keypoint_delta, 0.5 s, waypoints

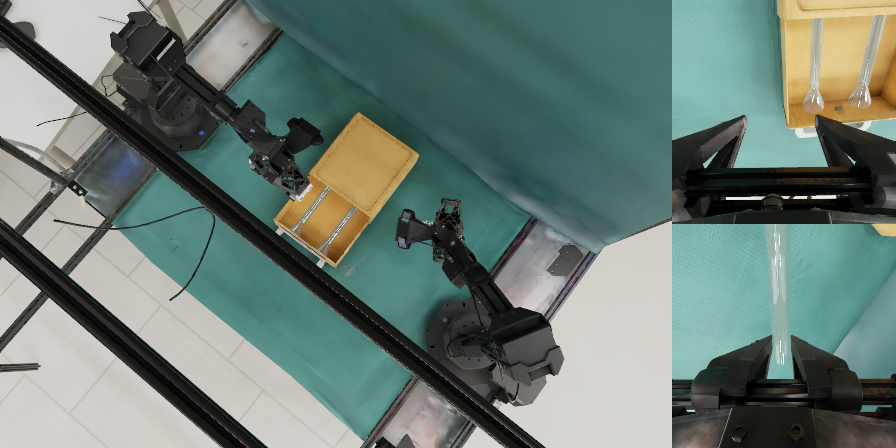R 274 1431 308, 11 91 39, 11 -41 91, 16. L -121 1357 388, 4 100 -8, 78 -8 -62, 65. Camera 1509, 0 98 21, 100 0 0

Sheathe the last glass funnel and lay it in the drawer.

R476491472503479547507486514 L436478546497504505490497512
